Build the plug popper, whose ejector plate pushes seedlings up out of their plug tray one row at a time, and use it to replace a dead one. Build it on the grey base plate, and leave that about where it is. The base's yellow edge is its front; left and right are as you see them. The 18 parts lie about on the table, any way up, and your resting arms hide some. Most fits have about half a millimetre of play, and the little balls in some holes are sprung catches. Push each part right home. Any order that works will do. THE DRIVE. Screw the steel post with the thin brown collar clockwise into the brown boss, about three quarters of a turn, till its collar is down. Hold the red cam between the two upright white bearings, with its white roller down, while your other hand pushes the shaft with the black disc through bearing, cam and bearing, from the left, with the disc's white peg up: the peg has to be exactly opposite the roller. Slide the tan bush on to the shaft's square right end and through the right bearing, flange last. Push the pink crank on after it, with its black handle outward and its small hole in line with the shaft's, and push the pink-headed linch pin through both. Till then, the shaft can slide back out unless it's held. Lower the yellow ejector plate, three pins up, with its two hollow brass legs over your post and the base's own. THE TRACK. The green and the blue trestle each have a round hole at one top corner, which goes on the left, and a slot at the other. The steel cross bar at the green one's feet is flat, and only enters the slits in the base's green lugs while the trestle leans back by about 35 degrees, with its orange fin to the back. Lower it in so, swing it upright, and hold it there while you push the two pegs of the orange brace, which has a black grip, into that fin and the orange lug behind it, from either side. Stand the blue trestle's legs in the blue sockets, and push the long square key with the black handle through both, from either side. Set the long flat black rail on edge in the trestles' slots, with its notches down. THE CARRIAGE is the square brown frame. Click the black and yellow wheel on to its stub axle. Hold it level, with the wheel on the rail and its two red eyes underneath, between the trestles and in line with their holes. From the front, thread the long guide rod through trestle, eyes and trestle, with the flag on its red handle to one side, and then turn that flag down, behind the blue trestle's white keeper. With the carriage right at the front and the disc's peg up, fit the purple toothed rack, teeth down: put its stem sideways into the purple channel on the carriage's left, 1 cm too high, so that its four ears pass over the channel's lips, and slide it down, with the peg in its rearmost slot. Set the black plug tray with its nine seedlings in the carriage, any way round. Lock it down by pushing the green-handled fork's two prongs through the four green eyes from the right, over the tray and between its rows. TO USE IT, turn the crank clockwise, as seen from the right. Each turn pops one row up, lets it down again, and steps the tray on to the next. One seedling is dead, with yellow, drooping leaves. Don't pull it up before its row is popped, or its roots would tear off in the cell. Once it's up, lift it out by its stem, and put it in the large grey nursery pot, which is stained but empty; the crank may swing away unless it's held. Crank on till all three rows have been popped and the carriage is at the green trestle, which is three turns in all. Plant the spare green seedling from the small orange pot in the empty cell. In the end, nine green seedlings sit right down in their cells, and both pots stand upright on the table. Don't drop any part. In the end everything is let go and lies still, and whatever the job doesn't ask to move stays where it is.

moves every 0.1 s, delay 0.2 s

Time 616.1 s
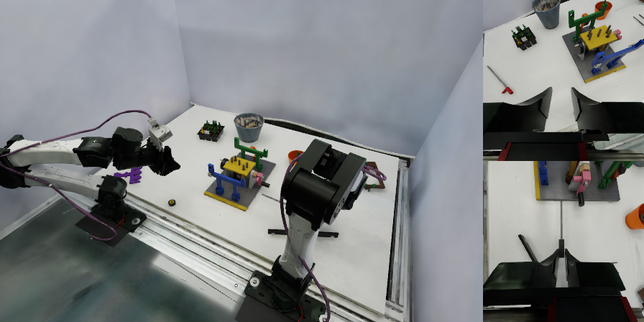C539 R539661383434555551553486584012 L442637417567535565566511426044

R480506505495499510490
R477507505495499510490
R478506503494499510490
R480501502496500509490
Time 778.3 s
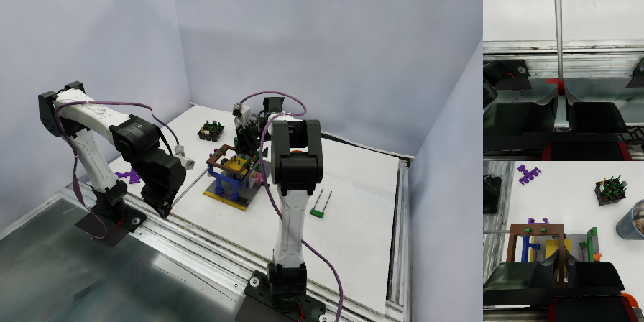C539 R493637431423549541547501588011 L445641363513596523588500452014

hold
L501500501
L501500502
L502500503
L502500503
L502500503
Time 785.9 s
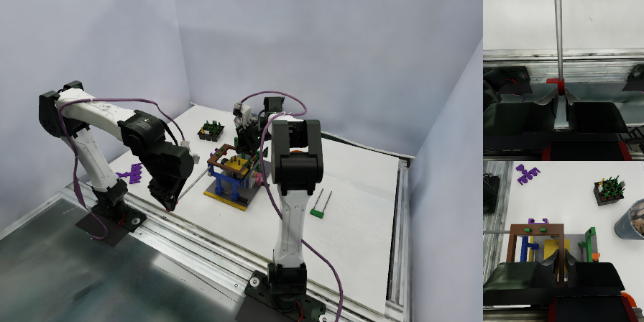C539 R493637431424549541547500588011 L448641368514596522588499452014

R499500498
R499500498
R499500498
R499500498
R499500498
R499500498
R499500498
R499500498
R499500498
hold
hold
hold
hold
hold
R499499499
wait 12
L502500503501501501490
L503500505
L505499507
L508499508500501500490
L509498509
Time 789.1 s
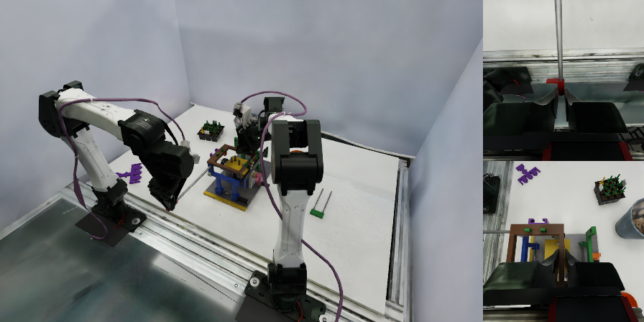C539 R493637431423550541548501588011 L448641369513597523587500451013

L510498508
L511498508500499498490
L511498508500497498490
L510499506500497498490
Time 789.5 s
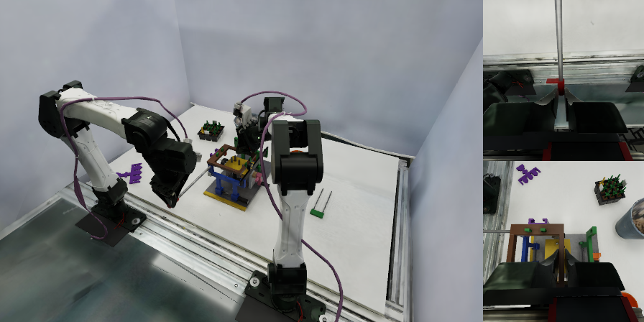C539 R493637431423550541547501588011 L448641372512597523586501450013

L508500504500497498490
L507500503
L506500502
L507500502
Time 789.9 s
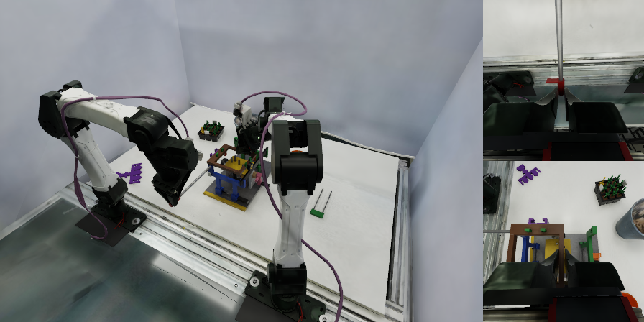C539 R493637431423550541547501588011 L449641373512597522587500450013

L506500502
L506500502
L506500502
L506500502
L506500502
L506500502
L505500502
L504500501
L503499501
L502499500
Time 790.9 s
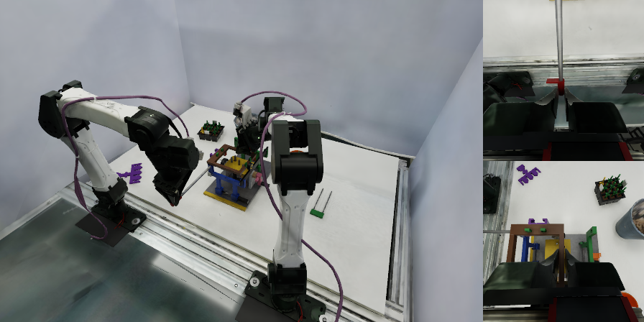C539 R493637431423550541547501588011 L450641373513597522587499451013

L502499500
L502499500
L502499500
L502499500
L502499501
L502499501
hold
L502499503501501500490
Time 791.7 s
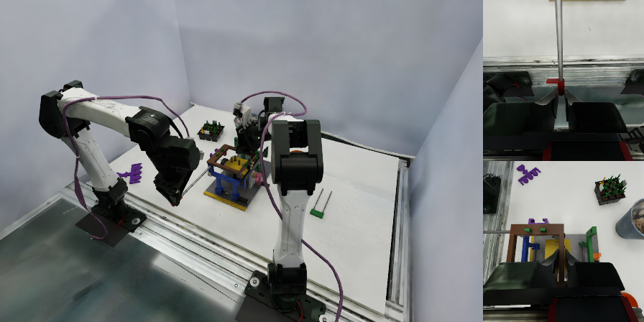C539 R493637431423550541547501588011 L450641373513597522588499452013

L504499506
L505499508
L505499509
L504499509
L504499509501503500490
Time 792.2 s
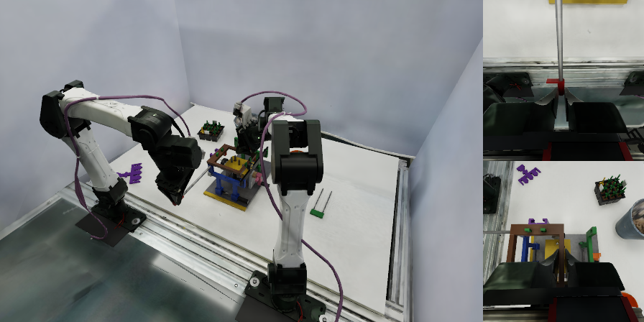C539 R493637431423549541547501588011 L451641374513597522588499453013

L504499510
L504499510500502500490
L503499507
L502498504
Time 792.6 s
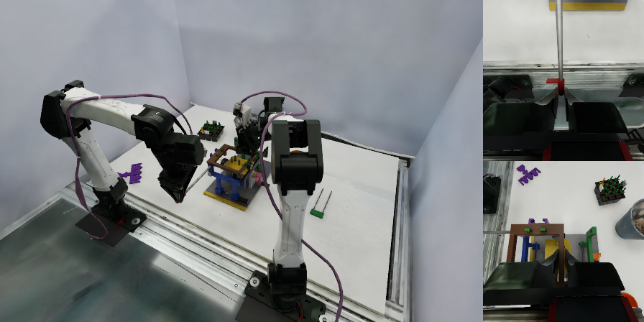C539 R493637431423549541547501588011 L453641377513597523588499453013

L500499502
hold
hold
hold
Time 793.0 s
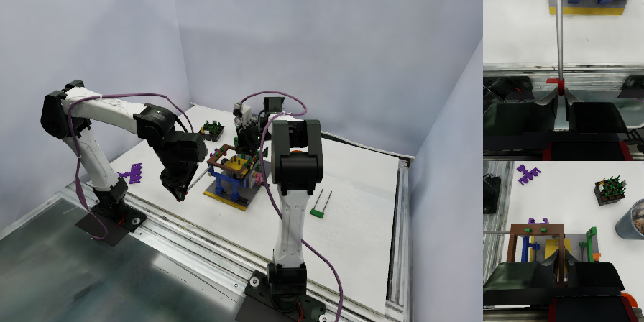C539 R493637431423549541547501588011 L453641378513597523588499453013

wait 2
L501499502
L503499504
L504499506
L505499506
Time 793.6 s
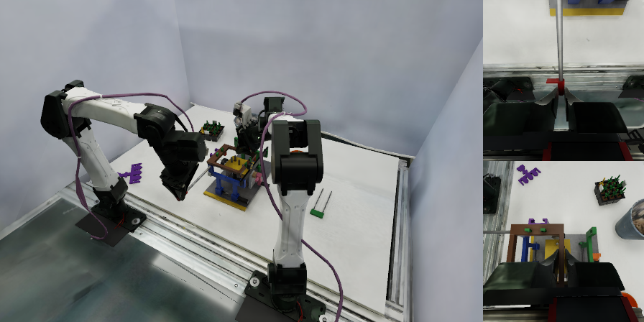C539 R493637431423549541547501588011 L453641379513597523588500452013

L505499506
L505499505
L505500505
L505500505
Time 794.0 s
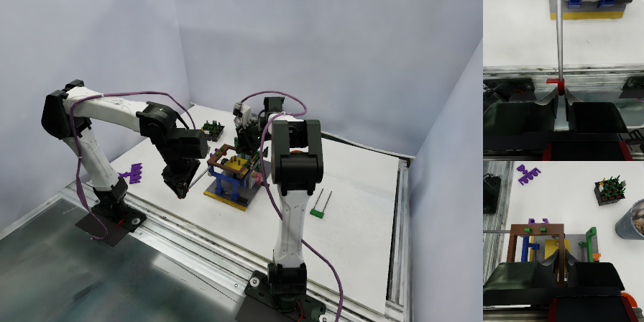C539 R493637431423549541547500588011 L454641381513597522587500451013

L505500505
L505500505
L505500505
L505500505
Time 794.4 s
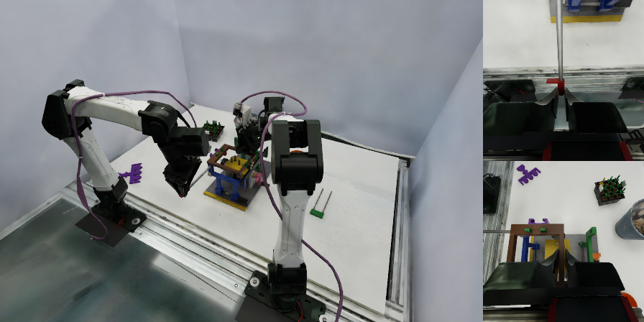C539 R493637431423549541547500588011 L455641382513597522587500451013

L504500504
L504500502
L503500502
L503500501
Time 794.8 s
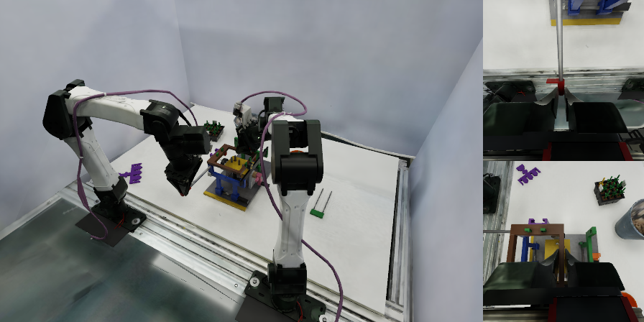C539 R493637431423549541547500588011 L455641383513597522587500451013

L503500501
L503500501
L503500501
L503500501
L503500501
L503500501
L503500501
L502500501
L502500501
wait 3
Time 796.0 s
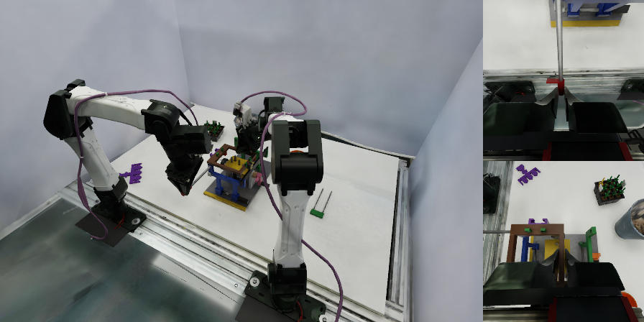C539 R493637431423550541547500588011 L456641384513597522588500452013

hold
L502500502
L503499504
L504499506
L505499508
L505499509
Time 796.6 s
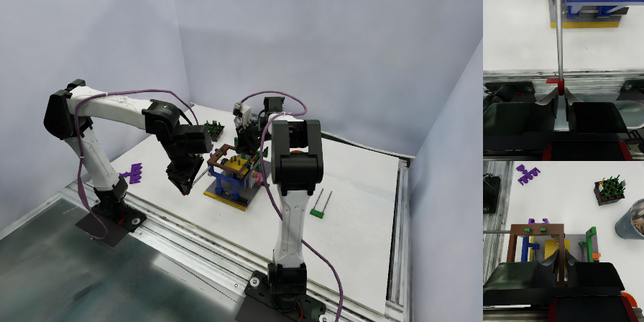C539 R493637431423549541547500588011 L456641384513597522588499452013

L505499509
L505500509
L505500509
L505500509
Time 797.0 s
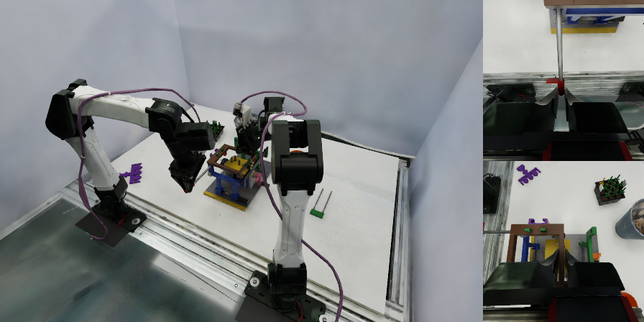C539 R493637431423549541547501588011 L458641387513597523587499452013

L505499509500500500490
L503500506
L501500503
hold
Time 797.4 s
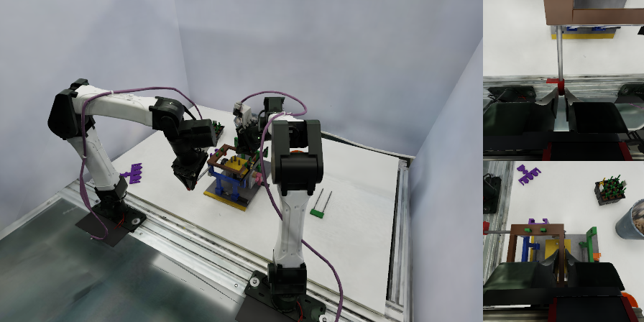C539 R493637431423549541547501588011 L460641389513596523588499452013

hold
L501499503
L503500505
L504500507
L505500509
L505499509
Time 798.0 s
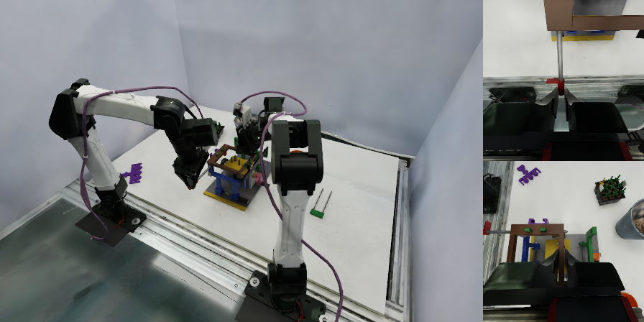C539 R493637431423549541547501588011 L460641391513596523588499452013

L505499508
L504500508
L504500508
L504500507
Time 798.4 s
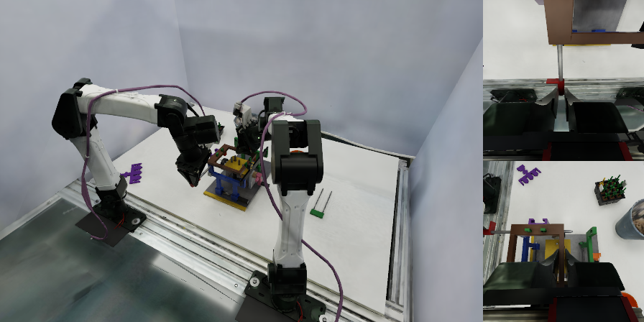C539 R493637431423549541547501588011 L462641393513596523588499452013

L504500508
L503500505
L502500503
L500500500
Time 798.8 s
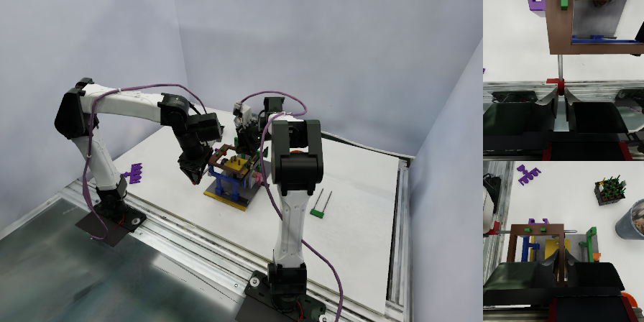C539 R493637431423549541547501588011 L463641396513596523588499452013

hold
L501500502
L503500505
L504500507
L505500508
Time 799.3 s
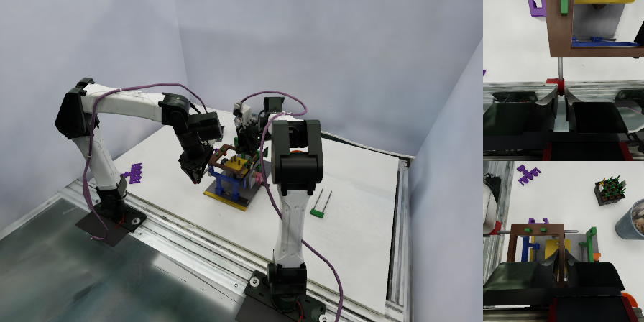C539 R493637431423549541547500588011 L463641396513596523588499452013

L505500507
L504499507
L504499507
L504499507
